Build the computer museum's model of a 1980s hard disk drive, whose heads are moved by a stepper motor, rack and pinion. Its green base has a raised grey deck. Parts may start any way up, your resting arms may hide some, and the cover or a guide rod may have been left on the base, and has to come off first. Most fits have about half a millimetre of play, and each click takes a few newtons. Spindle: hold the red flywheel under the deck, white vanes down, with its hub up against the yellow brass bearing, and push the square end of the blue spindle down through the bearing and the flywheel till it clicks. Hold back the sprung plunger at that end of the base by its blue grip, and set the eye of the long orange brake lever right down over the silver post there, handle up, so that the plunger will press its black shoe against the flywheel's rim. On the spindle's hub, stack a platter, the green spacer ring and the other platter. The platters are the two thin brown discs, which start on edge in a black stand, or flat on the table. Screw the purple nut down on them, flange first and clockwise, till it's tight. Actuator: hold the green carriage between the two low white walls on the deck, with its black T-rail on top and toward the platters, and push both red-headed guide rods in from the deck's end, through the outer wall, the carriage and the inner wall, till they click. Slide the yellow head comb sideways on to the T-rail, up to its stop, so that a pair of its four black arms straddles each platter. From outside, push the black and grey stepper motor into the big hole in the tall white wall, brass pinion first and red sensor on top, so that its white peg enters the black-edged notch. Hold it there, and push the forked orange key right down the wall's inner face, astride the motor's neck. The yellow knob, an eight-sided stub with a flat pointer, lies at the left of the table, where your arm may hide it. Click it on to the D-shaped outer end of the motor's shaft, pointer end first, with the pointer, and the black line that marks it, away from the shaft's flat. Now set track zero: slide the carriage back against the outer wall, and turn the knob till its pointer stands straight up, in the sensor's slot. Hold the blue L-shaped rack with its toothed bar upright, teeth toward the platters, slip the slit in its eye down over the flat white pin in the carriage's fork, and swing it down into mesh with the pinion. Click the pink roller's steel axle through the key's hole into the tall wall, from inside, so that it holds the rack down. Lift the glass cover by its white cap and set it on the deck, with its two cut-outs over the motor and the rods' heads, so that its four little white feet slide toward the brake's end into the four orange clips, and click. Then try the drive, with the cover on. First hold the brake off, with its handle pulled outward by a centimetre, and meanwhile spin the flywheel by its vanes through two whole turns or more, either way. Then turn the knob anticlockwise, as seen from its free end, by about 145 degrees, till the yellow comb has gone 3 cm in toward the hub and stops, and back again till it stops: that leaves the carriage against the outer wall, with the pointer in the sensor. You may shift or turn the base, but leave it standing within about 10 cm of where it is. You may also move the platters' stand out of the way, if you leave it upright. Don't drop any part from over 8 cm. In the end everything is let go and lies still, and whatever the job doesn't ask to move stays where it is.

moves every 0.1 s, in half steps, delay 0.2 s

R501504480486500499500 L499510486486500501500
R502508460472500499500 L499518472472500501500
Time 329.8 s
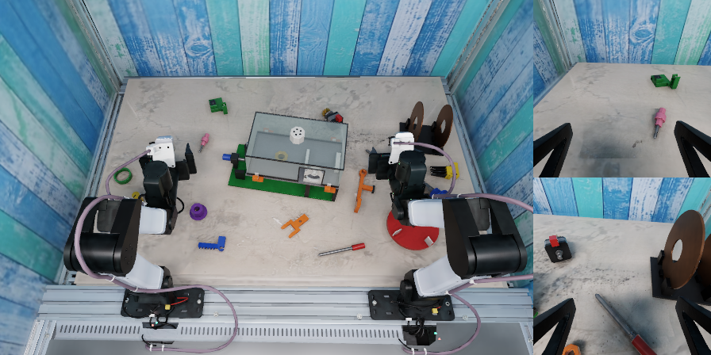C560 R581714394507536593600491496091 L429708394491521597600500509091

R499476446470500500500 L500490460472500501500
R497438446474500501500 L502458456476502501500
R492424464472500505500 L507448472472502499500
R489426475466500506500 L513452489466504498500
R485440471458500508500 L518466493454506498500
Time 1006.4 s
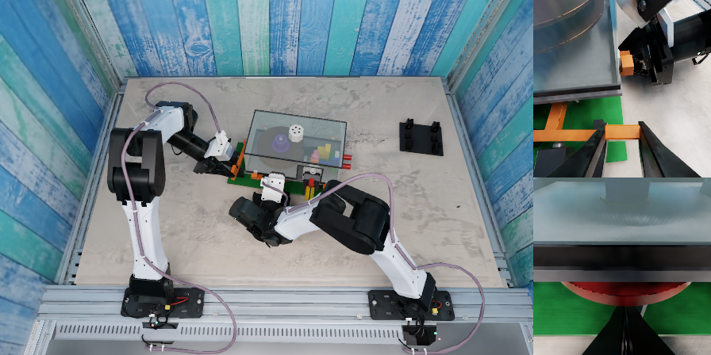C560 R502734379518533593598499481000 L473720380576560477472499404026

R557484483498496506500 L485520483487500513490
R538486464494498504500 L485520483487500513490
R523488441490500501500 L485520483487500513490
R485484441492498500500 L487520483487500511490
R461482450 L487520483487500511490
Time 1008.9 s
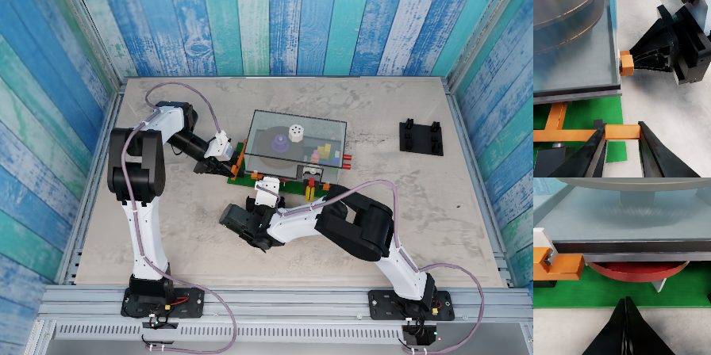C560 R497730372516538591598501482000 L473720380576560476472499404026

L489520483487500511490
L487520483487500511490
L487520483487500511490
L487520483487500511490
L489520483487500511490
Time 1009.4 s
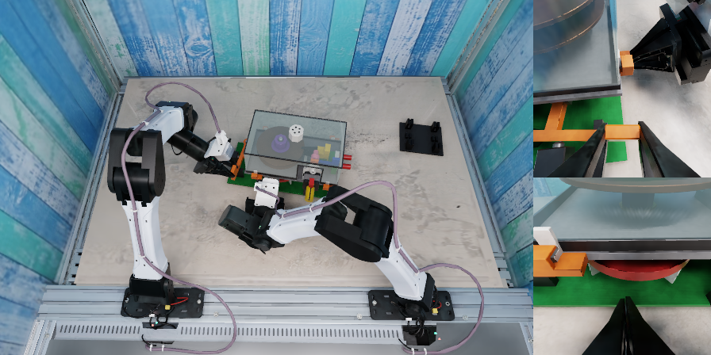C560 R497730372516537591598501482000 L473720380576560476472499404026

L489520483487500511490
L487520483487500511490
L487520483487500511490
L487520483487500513490
L489520483487500513490
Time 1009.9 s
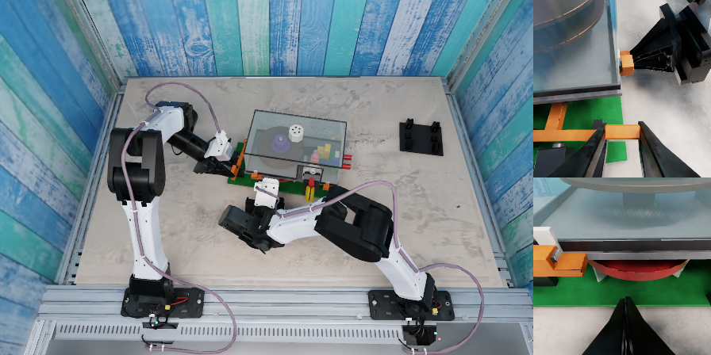C560 R497730372516537591598501482000 L473720380576560476472499404026

L487520483487500511490
L487520483487500511490
L487520483487500513490
L487520483487500513490
L487520483487500511490
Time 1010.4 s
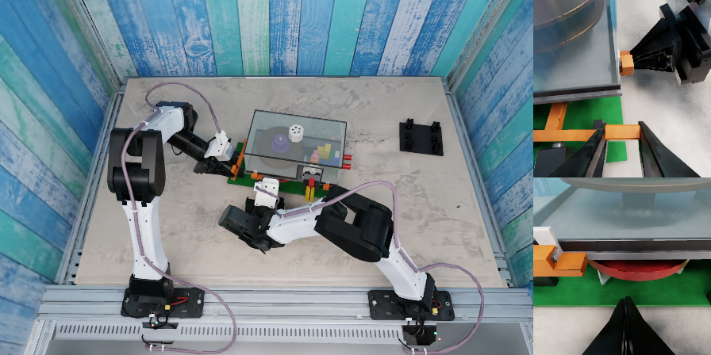C560 R497730372516537591598501482000 L473720380576560476472499404026

L487520483487500511490
R471504511498498498500 L487520483487500511490
R445508521498496496500 L487520483487500513490
R437508525 L487520483487500513490
R448496537502496498500 L487520483487500511490
R459488550508496500500 L487520483487500511490
R477488553516498501500 L487520483487500513490
R493488554524500503500 L487520483487500513490
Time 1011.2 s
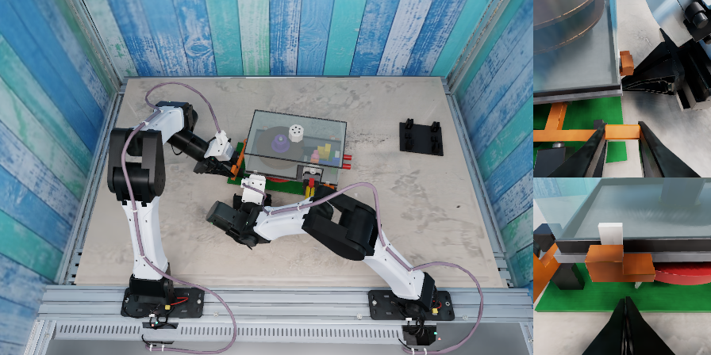C560 R488731376515536592599501483000 L473720380576560476472499404026

R522496533516502503500 L487520483487500511490
R544504510506500502500 L487520483487500511490
R565504489496500502500 L487520483487500513490
R573486480494500506500 L487520483487500513490
R573480480490498503500 L487520483487500511490
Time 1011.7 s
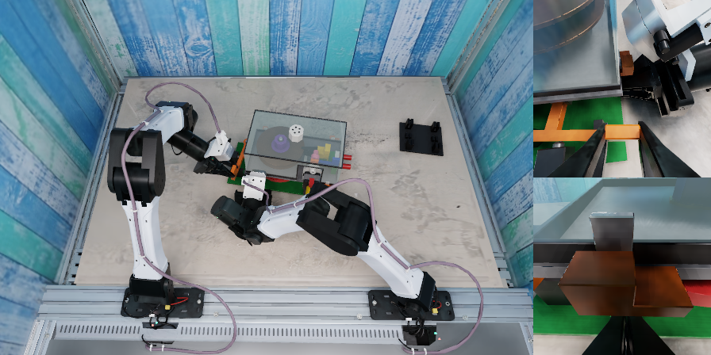C560 R490734381515530594599501484000 L473720380576560476472499404026

R577482484490498505500 L487520483487500511490
R575484488491498510500 L487520483487500513490
R579484486493498512500 L487520483487500513490
R559484491495498512500 L487520483487500511490
R540486470493500510500 L485520483487500511490
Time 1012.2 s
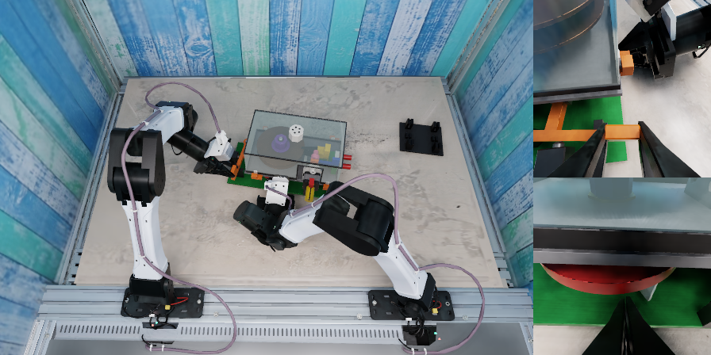C560 R507734376519533592598495482000 L473720380576560476472499404026

R525488447490500505500 L487520483487500513490
R487484447490498503500 L487520483487500513490
R456482456492496502500 L487520483487500511490
R455478478 L485520483487500511490
R454478498500500506500 L487520483487500511490
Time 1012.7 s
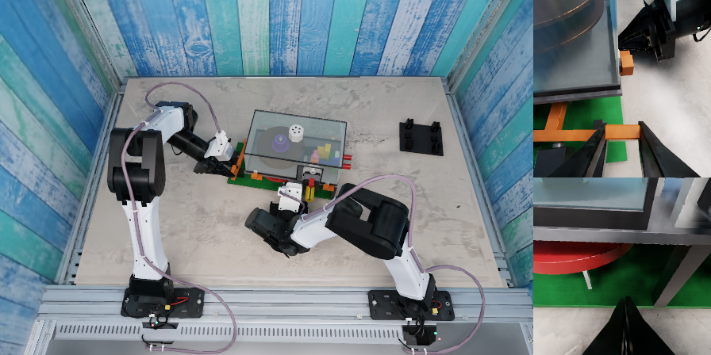C560 R513735370520537591598494481000 L473720380576560476472499404026

R468492504500502502500 L489520483487500511490
R468498504 L489520483487500511490
R466494504500500502500 L489520483487500511490
R470492502 L489520483487500511490
R476492501 L489520483487500511490
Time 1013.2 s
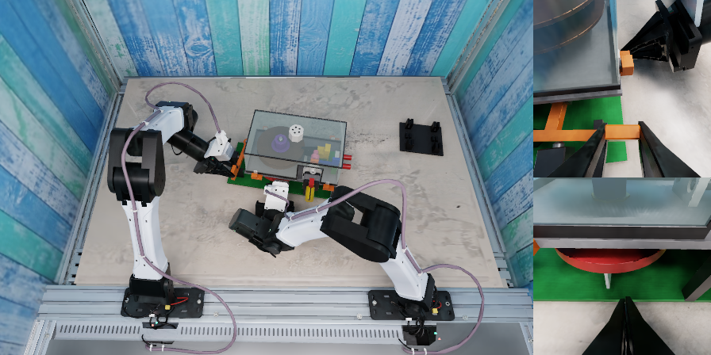C560 R503732370518538591598498482000 L473720380576560476472499404026

R480494501500498502500 L489520483487500511490
R482494501 L487520483487500511490
R480494501 L487520483487500511490
R476494501502498502500 L489520483487500511490
R480494499 L489520483487500511490
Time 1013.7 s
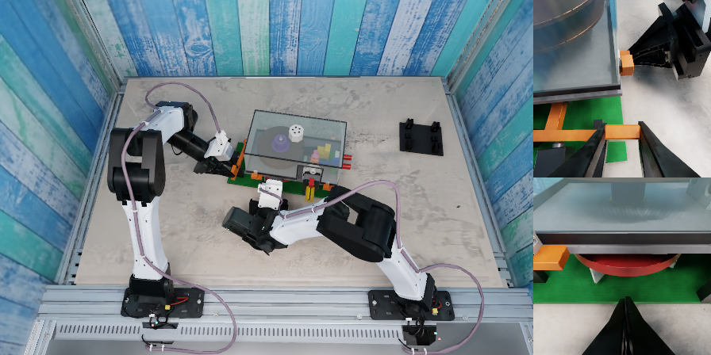C560 R499731371517538591598500482000 L473720380576560476472499404026

R486496497 L489520483487500511490
R492496498 L489520483487500511490
R494494498 L489520483487500511490
R494496498 L487520483487500511490
R494496498 L487520483487500511490
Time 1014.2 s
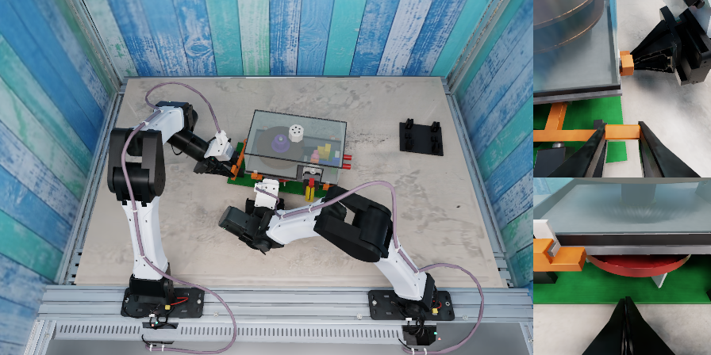C560 R497731372516538591598501482000 L473720380576560476472499404026

R494496498 L489520483487500511490
R498496498 L489520483487500511490
R500498500 L489520483487500511490
L489520483487500511490
L489520483487500511490
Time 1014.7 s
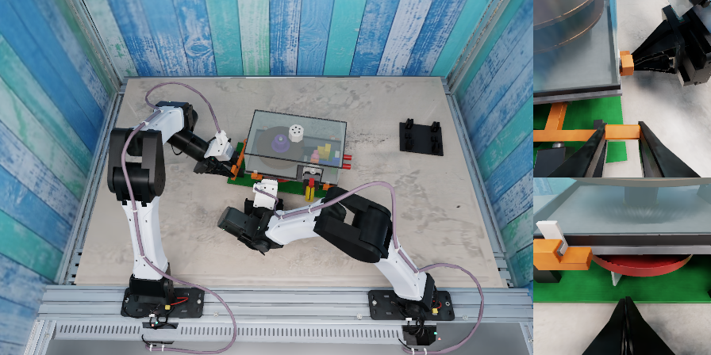C560 R496730371516537591598501483000 L473720380576560476472499404026

L489520483487500511490
L487520483487500511490
L487520483487500511490
L489520483487500511490
L489520483487500511490
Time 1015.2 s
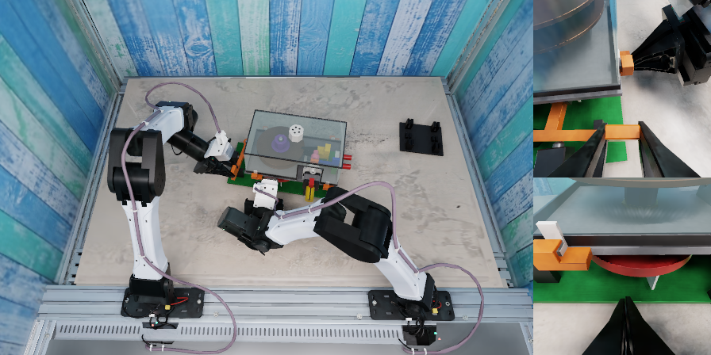C560 R496730371516537591598501483000 L473720380576560476472499404026

L489520483487500511490
L489520483487500511490
L489520483487500511490
L489520483487500511490
L487520483487500511490
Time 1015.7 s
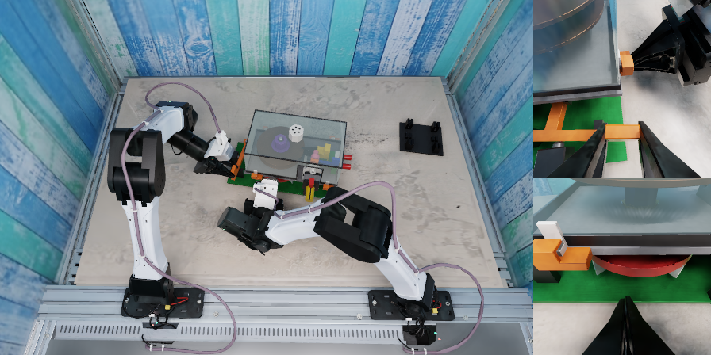C560 R496730371516537591598501483000 L473720380576560476472499404026

L489520483487500511490
L489520483487500511490
L489520483487500511490
L487520483487500511490
L489520483487500511490
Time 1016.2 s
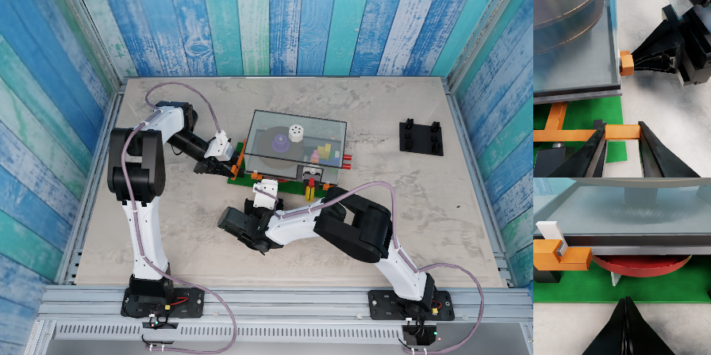C560 R496730371516537591598501483000 L473720380576560476472499404026

L489520483487500511490
L489520483487500511490
L487520483487500511490
L489520483487500511490
L489520483487500511490
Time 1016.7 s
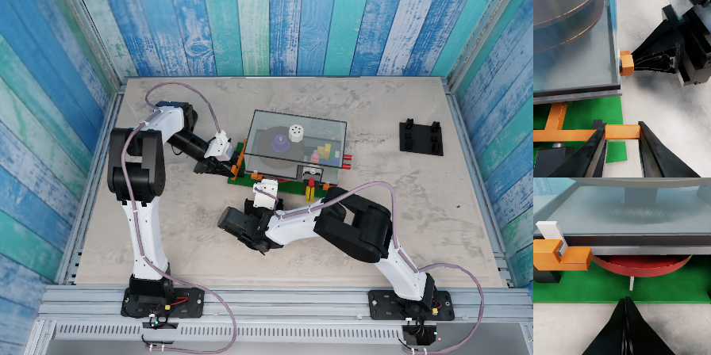C560 R496730371516537591598501483000 L473720380576560476472499404026

L489520483487500511490
L489520483487500511490
L489520483487500511490
L489520483487500511490
L489520483487500511490
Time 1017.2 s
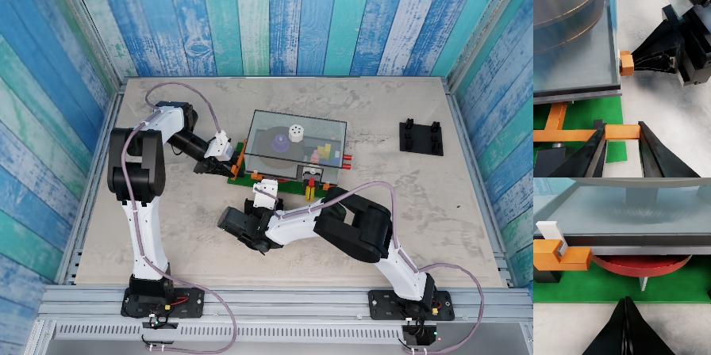C560 R496730371516537591598501483000 L473720380576560476472499404026

L487520483487500511490
L487520483487500511490
L489520483487500511490
L489520483487500511490
L489520483487500511490
R473504515500498498500 L489520483487500511490
R447508527498496496500 L489520483487500511490
R449510527 L489520483487500511490
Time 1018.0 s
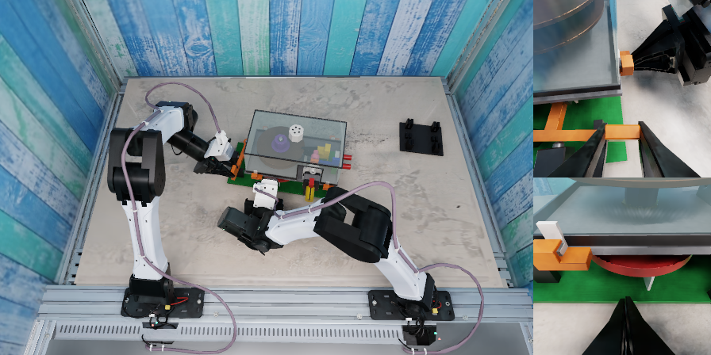C560 R496730371516537591598501483000 L473720380576560476472499404026

R460510534500496498500 L489520483487500511490
R474510543502498500500 L489520483487500511490
R498508542506500504500 L487520483487500511490
R518500535509500510500 L487520483487500511490
R549502513508498508500 L489520483487500511490
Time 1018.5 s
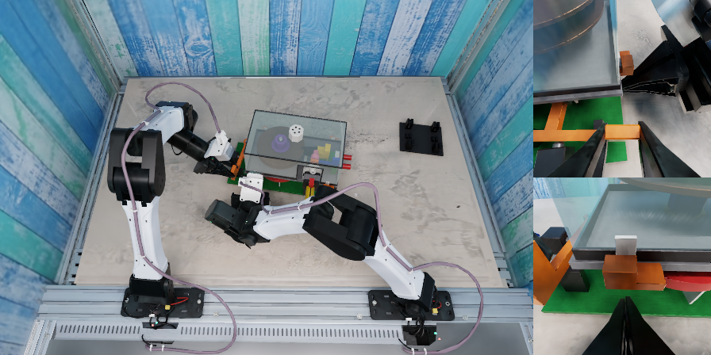C560 R487730377514535592599500485000 L473720380576560476472499404026

R572502496504498506500 L489520483487500511490
R579482492504498508500 L489520483487500511490
R552474499501498512500 L489520483487500511490
R550478497499498514500 L489520483487500511490
R551480491499498514500 L487520483487500511490
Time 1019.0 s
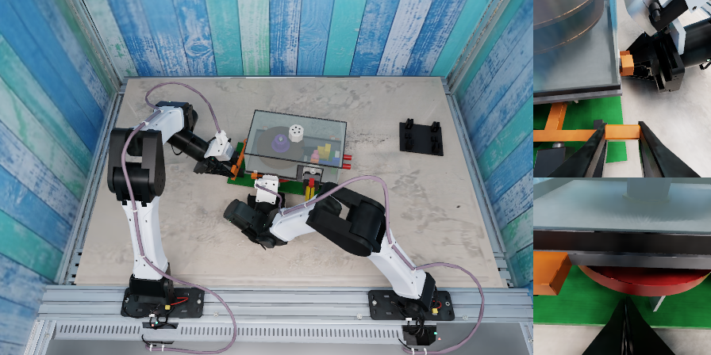C560 R500734378517533593598496483000 L473720380576560476472499404026

R569486482495498512500 L487520483487500511490
R557486489495498512500 L489520483487500511490
R538486470493500510500 L489520483487500511490
R523490447490502507500 L489520483487500511490
R485486447492500506500 L489520483487500511490
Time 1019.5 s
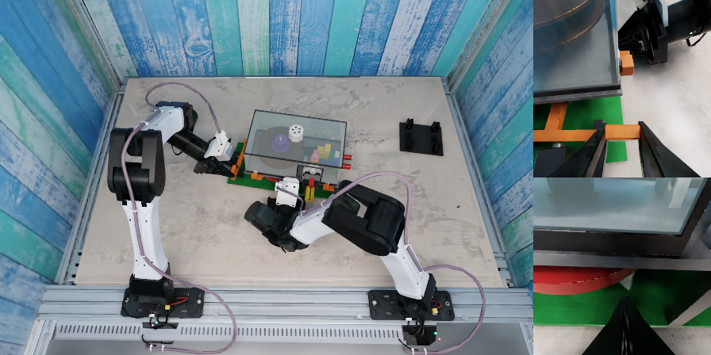C560 R513734375520534592598494481000 L473720380576560476472499404026

R458488454494498504500 L489520483487500511490
R457484474 L489520483487500511490
R460488494500502506500 L489520483487500511490
R474502501 L489520483487500511490
R474508503498502500500 L489520483487500511490
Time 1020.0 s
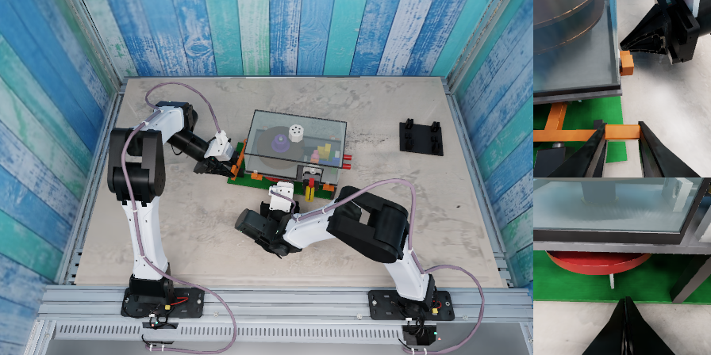C560 R506730370517537591599498483000 L473720380576560476472499404026

R474506501 L487520483487500511490
R478504497500500502500 L487520483487500511490
R480506497 L489520483487500511490
R482506497500498502500 L489520483487500511490
R484506497 L489520483487500511490
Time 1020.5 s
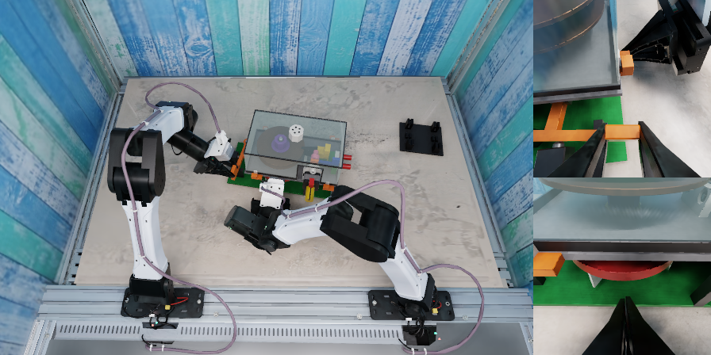C560 R500730371517538591598499482000 L473720380576560476472499404026

R484506497 L487520483487500511490
R480504499500498504500 L489520483487500511490
R484506497 L489520483487500511490
R490508495 L489518483487500511490
R492508494 L489520483487500511490
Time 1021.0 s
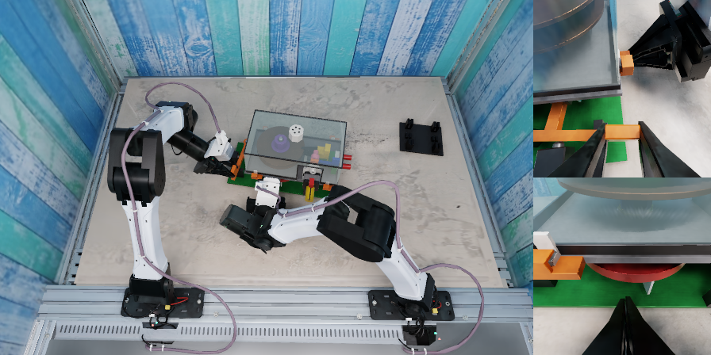C560 R497729372516537591598500483000 L473720380576560476472499404026

R494508494 L489520483487500511490
R494508494 L487520483487500511490
R496508494 L487520483487500511490
R496508494 L489520483487500511490
R496506496 L489520483487500511490
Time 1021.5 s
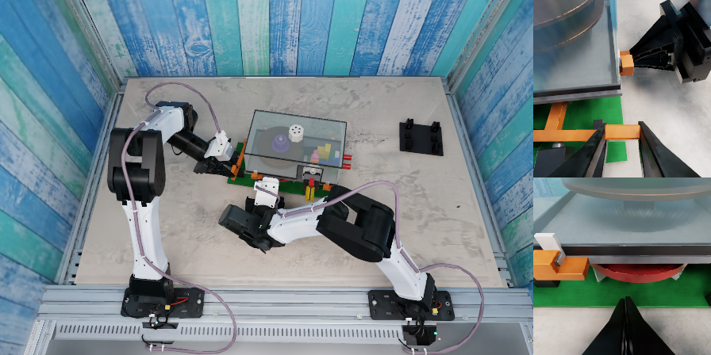C560 R497729372516537591599501483000 L473720380576560476472499404026

R498504498 L489520483487500511490
L489520483487500511490
L489520483487500511490
L489518483487500511490
L487518483487500511490
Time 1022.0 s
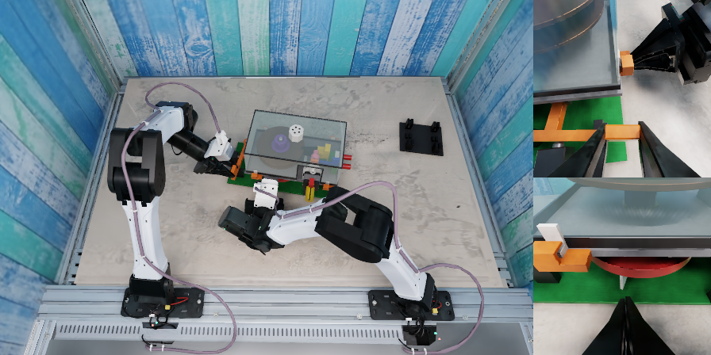C560 R496730371515537591599500483000 L473720380576560476472499404026

L487518483487500511490
L489520483487500511490
L489520483487500511490
L489520483487500511490
L489520483487500511490
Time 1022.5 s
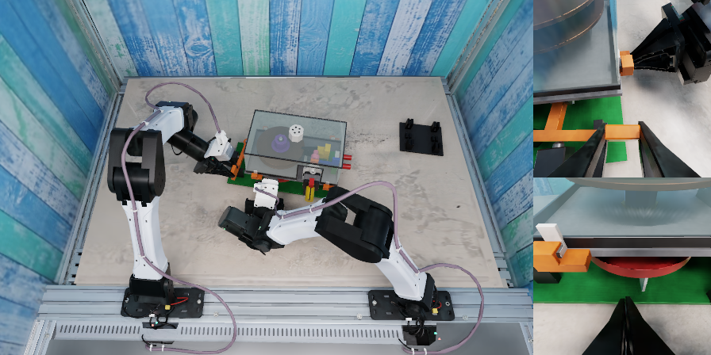C560 R497730371515538591599501483000 L473720380576560476472499404026

L489520483487500511490
L487518483487500511490
L487520483487500511490
L489520483487500511490
L489520483487500511490
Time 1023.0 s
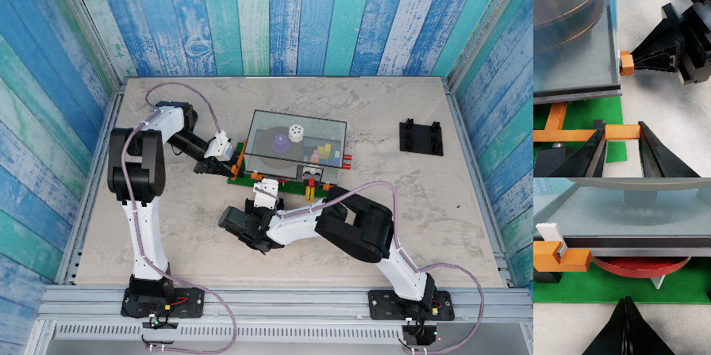C560 R496730371515538591599501483000 L473720380576560476472499404026

L489520483487500511490
L489520483487500511490
L489520483487500511490
L489518483487500511490
L489520483487500511490
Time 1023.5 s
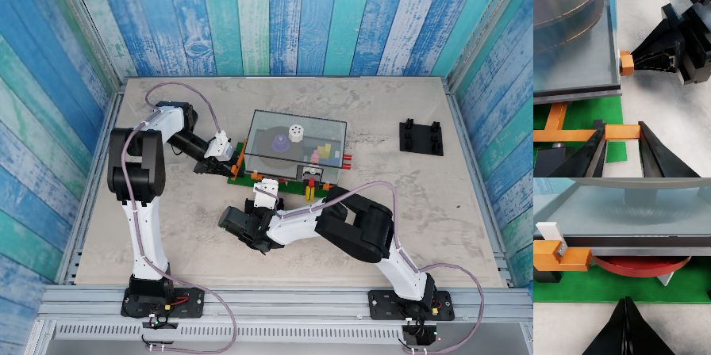C560 R496730371515538591599501483000 L473720380576560476472499404026

L487520483487500511490
L487520483487500511490
L489520483487500511490
R489500521504500500500 L489520483487500511490
R476500543506498502500 L489520483487500511490
R495500552510498503500 L489520483487500511490
R519496555512500505500 L489520483487500511490
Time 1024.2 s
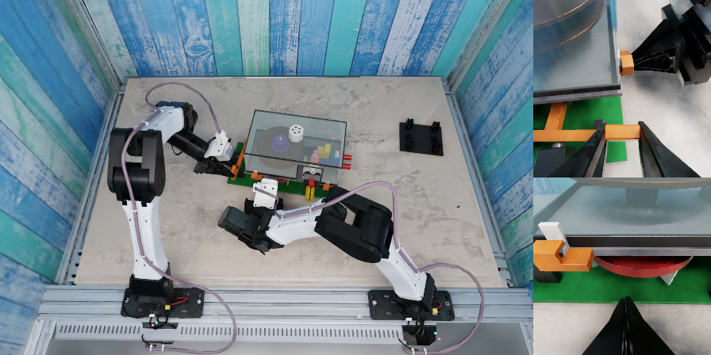C560 R495730372515538591599500484000 L473720380576560476472499404026

R544490542514502505500 L489520483487500511490
R553490525514500503500 L487520483487500511490
R557484513514498503500 L487520483487500511490
R562472509518498507500 L489520483487500511490
R572480504508502502500 L489520483487500511490
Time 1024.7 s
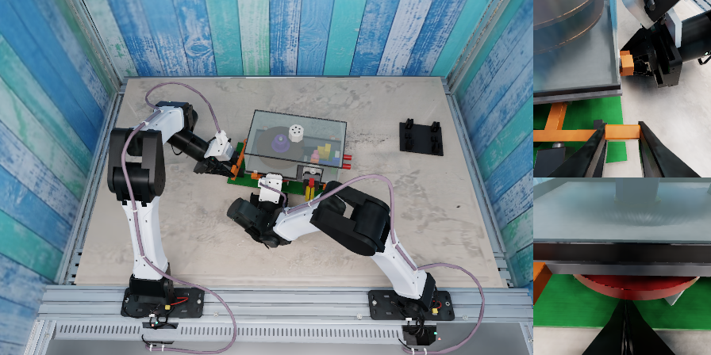C560 R500734378515534593599499484000 L473720380576560476472499404026

R580496496498504498500 L489520483487500511490
R556496495 L487518483487500511490
R549500474486506497500 L489518483487500511490
R546504458476508497500 L489520483487500511490
R515494449480506495500 L489520483487500511490
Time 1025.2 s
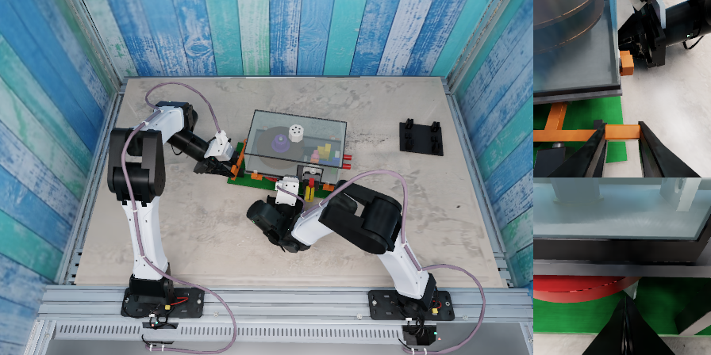C560 R511734377517531593599499483000 L473720380576560476472499404026

R481484447488502495500 L489520483487500511490
R456476452498500498500 L489520483487500511490
R453476474502500502500 L489520483487500511490
R468482494 L487520483487500511490
R480492507504506498500 L487520483487500511490
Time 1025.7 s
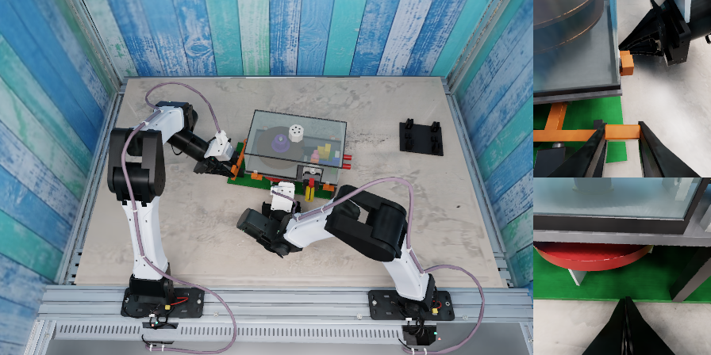C560 R506732369516539591599497484000 L473720380576560476472499404026

R488498509504504496500 L489520483487500511490
R491496510504504496500 L489520483487500511490
R493492510506504496500 L489520483487500511490
R491492510506504498500 L489520483487500511490
R494492508506504498500 L489520483487500511490
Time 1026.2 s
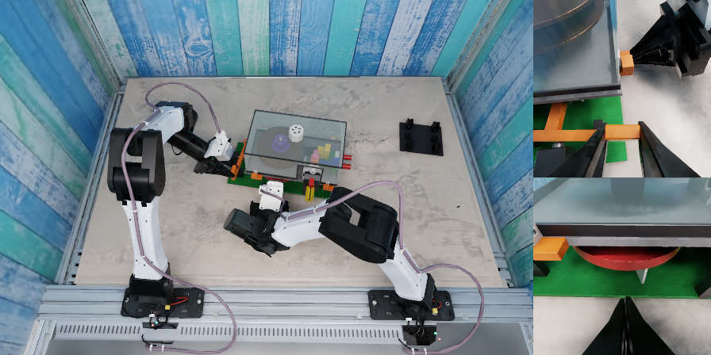C560 R499731370515540591599500484000 L473720380576560476472499404026

R494494508506502498500 L487520483487500511490
R494492508506502498500 L487520483487500511490
R496492506506502496500 L489520483487500511490
R498492504504502496500 L489520483487500511490
R502494502504502496500 L489520483487500511490
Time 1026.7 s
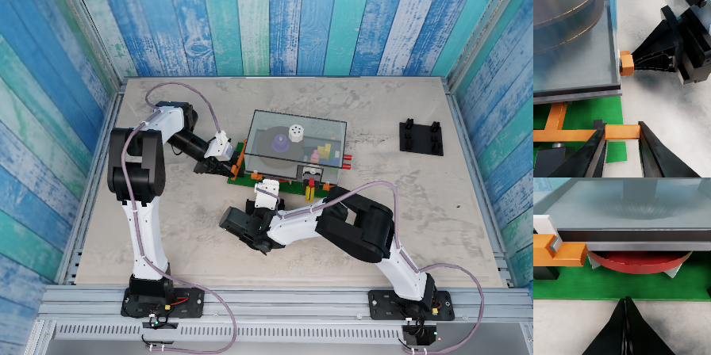C560 R497731371515539591599501484000 L473720380576560476472499404026

R506496502504502496500 L489520483487500511490
R506496502504502496500 L489520483487500511490
R506496500504502496500 L487520483487500511490
R506496500504502496500 L487520483487500511490
R506498500504502496500 L489520483487500511490
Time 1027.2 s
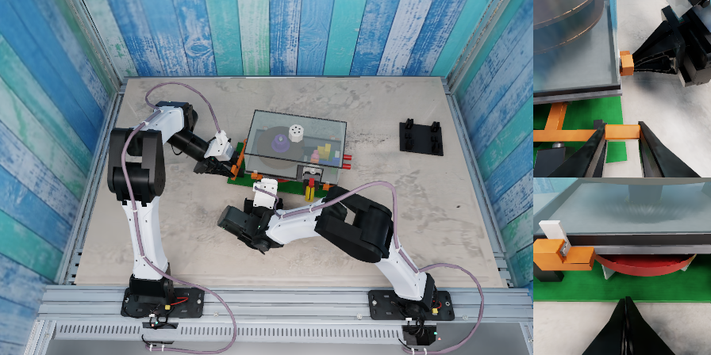C560 R496730371514539591599502484000 L473720380576560476472499404026

R504498500 L489518483487500511490
L489518483487500511490
L489520483487500511490
L489520483487500511490
L487520483487500511490
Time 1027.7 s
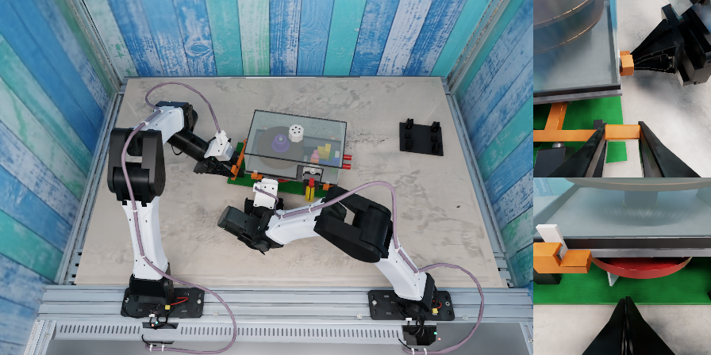C560 R496730372516537591598501482000 L473720380576560476472499404026

L487520483487500511490
L489518483487500511490
L489520483487500511490
L489520483487500511490
R511478489496500492500 L502514500492488508490
R521456479495502486500 L515508517498476502490
R523426477495502488500 L515510511498474502490
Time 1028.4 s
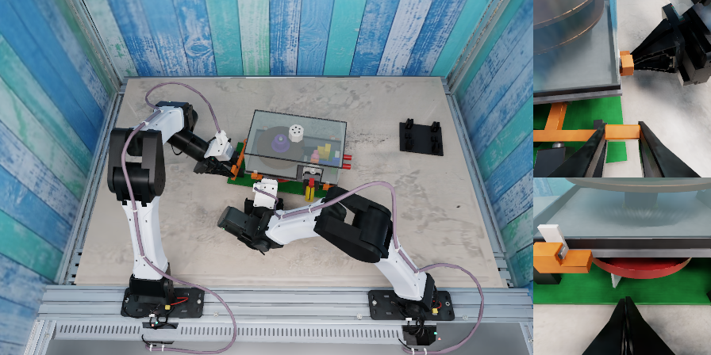C560 R496730371516537591598500483000 L473720380577560476472498404026

R519392481 L514512509498476506490
R517366485502502504500 L510512505497480510490
R514382491504504508500 L506512504497484510490
R520392491504502506500 L504510504499488510490
R529398489502502506500 L500508502500494508490
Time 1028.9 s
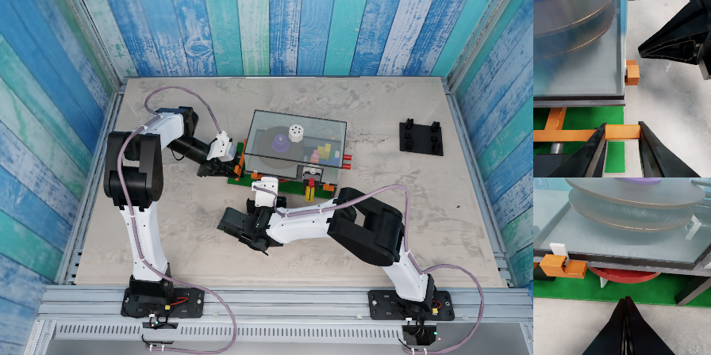C560 R499721368519539590598489484000 L475720379580557483481498402026

R535388488502502506500 L498506500502496508490
R528398491504502508500 L498504500502496508490
R531398490503502510500 L498506500502496508526
R537398488503502510500 L498506500502496508526
R543388484501502510500 L498504500502498508522
